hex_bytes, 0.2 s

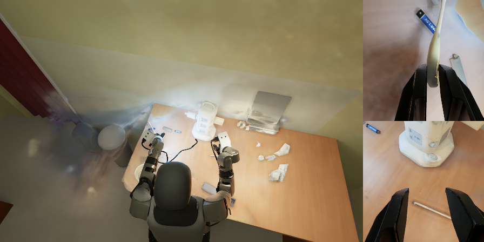R 189 922 468, -25 68 69, 94 1 33, 38. L -155 1030 585, -16 64 75, 58 -55 59, 11. Camera 1074, 0 83 56, 100 0 0

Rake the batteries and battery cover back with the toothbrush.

80080080080080080086E7C37CF847800800800FFF
